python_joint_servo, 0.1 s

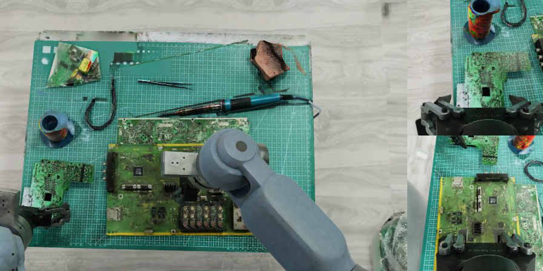R joints -47 78 -14 90 -47 -38 -71, 336 62 75, 2 34 -94, 100 3 3, 45. L joints 83 -89 -51 -98 22 42 35, 305 332 15, 44 -4 -90, -9 -100 0, 103. Camera 115 -4 1403, 24 1 -97, 3 -100 0
right.servo_j([-0.813, 1.356, -0.252, 1.575, -0.824, -0.663, -1.234])
right.gripper.move(0.045)
left.servo_j([1.445, -1.550, -0.894, -1.715, 0.389, 0.732, 0.618])
left.gripper.move(0.103)

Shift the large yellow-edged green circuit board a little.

right.servo_j([-0.815, 1.358, -0.250, 1.574, -0.827, -0.662, -1.235])
right.gripper.move(0.044)
left.servo_j([1.444, -1.549, -0.895, -1.714, 0.389, 0.732, 0.622])
